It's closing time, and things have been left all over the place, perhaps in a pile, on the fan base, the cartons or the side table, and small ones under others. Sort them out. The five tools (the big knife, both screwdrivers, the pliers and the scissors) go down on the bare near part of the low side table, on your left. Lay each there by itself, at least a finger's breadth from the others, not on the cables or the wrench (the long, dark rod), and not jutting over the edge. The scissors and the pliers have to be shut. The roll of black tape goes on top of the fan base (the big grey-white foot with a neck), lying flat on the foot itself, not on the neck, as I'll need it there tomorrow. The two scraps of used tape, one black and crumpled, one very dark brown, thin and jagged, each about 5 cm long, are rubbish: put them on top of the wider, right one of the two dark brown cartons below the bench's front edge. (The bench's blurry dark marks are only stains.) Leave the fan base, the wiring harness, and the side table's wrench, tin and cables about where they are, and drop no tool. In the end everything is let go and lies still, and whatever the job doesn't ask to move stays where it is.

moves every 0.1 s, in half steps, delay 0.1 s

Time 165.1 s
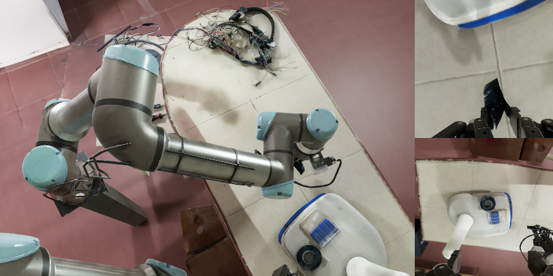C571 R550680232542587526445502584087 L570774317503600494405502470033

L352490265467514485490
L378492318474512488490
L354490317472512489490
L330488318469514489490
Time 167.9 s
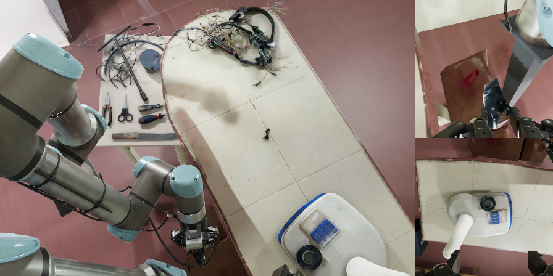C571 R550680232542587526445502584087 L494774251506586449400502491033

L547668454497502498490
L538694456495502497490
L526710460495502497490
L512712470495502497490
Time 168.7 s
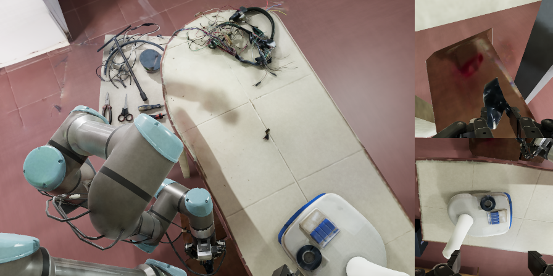C571 R550680232542587526445502584087 L500816243507584446400503492033

L493552500
L496528499
L497514501
L499508502
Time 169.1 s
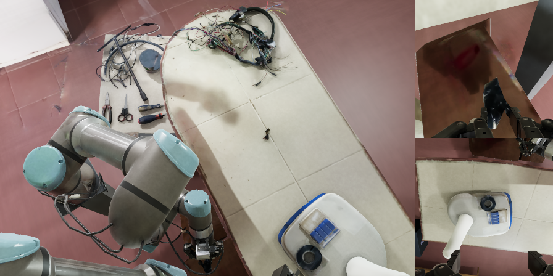C571 R550680232542587526445502584087 L499822243507583445400503492033

L500506500
hold
hold
hold
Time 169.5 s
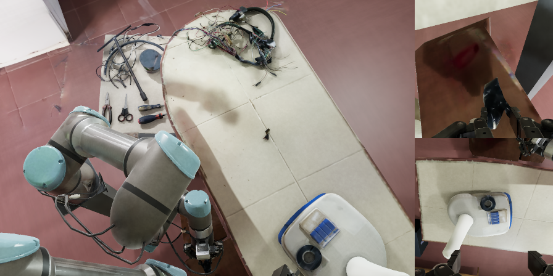C571 R550680232542587526445502584087 L498823243507583445400503492033

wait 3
L502508494
L502516487
L501526479
L503532473
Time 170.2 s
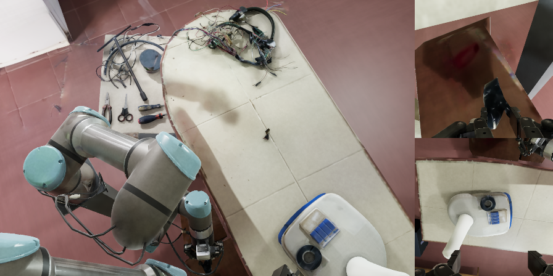C571 R550680232542587526445502584087 L499824242507583445400503492033

L502532475
L503530481
L502526487
L502518494501500498518
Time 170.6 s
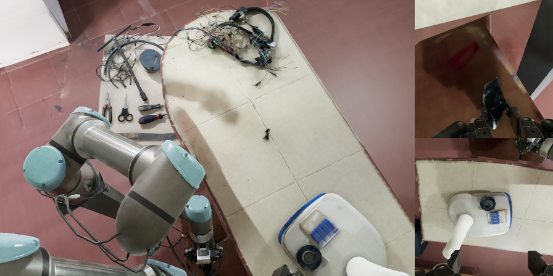C571 R550680232542587526445502584087 L499828239507583445400503492033

L501512496501500498518
L501506498500500500518
L500504500500500500518
L500502500500500500518
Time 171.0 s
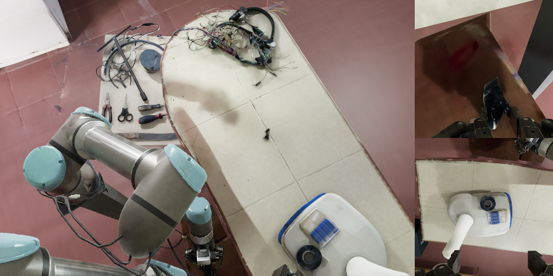C571 R550680232542587526445502584087 L499829239507583445400503493048

hold
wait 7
L498490506
L498480513
L497470519
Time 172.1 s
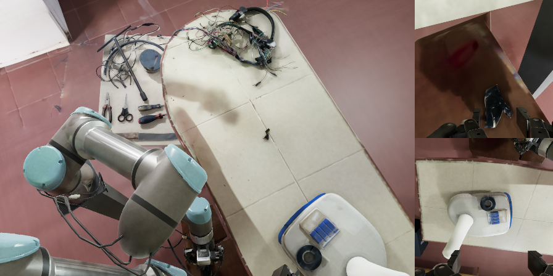C571 R550680232542587526445502584087 L499829239507584445400503493051

L498462525
L498460525
L498460525
L498458525
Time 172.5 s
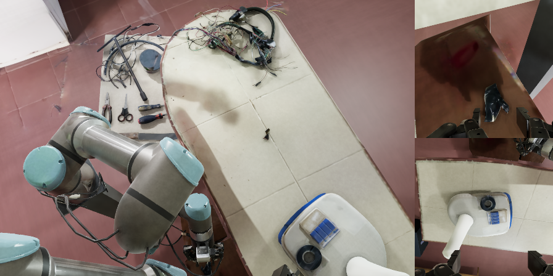C571 R550680232542587526445502584087 L499825242507584445400503493051

L498458525
L497468519
L498478513
L499486509
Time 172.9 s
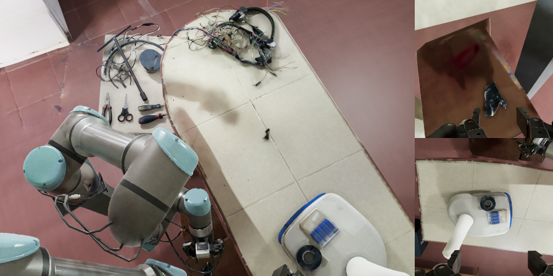C571 R550680232542587526445502584087 L498821244507584445400503493051

L499492504
L501494503
hold
hold
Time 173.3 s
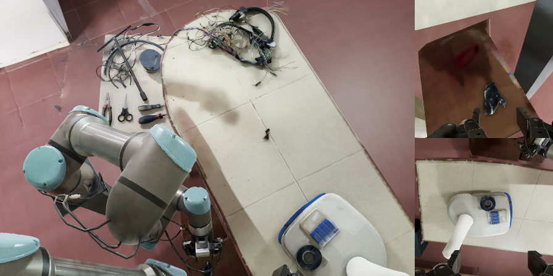C571 R550680232542587526445502584087 L498820245507583445400503493051

hold
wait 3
L500492500
L502468501501502498500
L505430503502506497500
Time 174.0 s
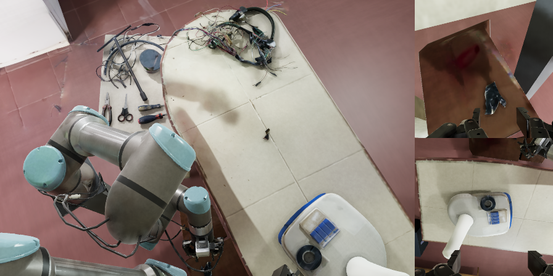C571 R550680232542587526445502584087 L498819245507583445400503493051

L503386509503508495500
L498346518504512493500
L486314529505512492500
L468296541505514492500
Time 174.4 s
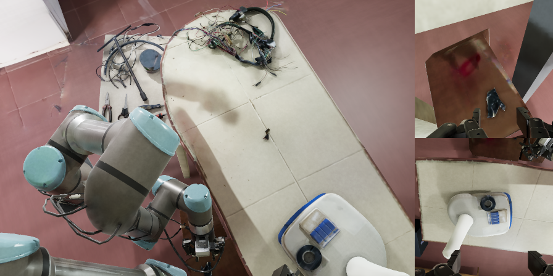C571 R550680232542587526445502584087 L499805246507584446400506496051

L451290554507516490500
L434298562507516490500
L422316569507516490500
L418344568505514492500
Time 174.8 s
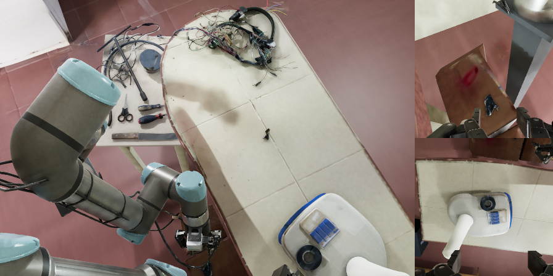C571 R550680232542587526445502584087 L493779252507585448401510503051

L423376560504512493500
L438412548503508495500
L458446532502506497500
L475470520
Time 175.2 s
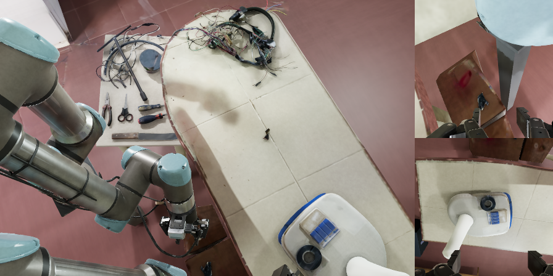C571 R550680232542587526445502584087 L484765259507586449401512508051

L486486510
L494494506
L496498502
hold
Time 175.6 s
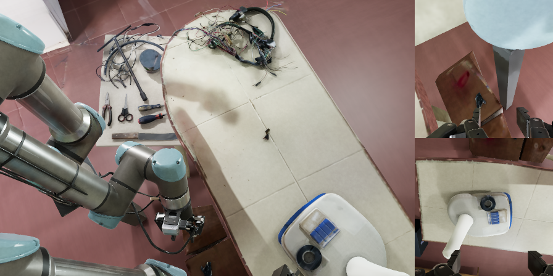C571 R550680232542587526445502584087 L483763260506586449401513509051

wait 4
L514502504501500498500
L552504522508500495500
L608510551517502492500
L670516591529502488500
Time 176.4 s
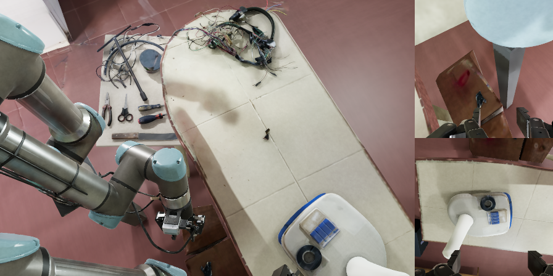C571 R550680232542587526445502584087 L486763262507587451401514509051

L722524642539506487500
L686520626535504490500
L707528670540508493500
L650522633529506495500
